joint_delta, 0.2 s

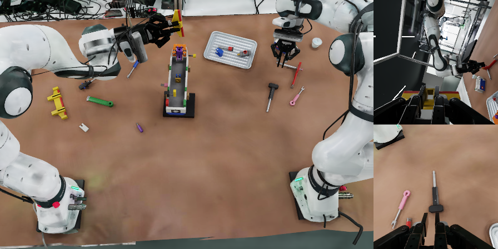R joints -6 37 10 -88 3 93 -150, 544 -463 128, -55 12 -83, 41 90 -14, 16. L joints -22 9 -9 -122 -123 117 -144, 516 24 419, 18 -98 8, -27 -13 -95, 20. Camera -271 20 1221, 43 -2 -90, -4 -100 0

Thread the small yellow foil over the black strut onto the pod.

R464471519412509611423501 L500500500500500500500481
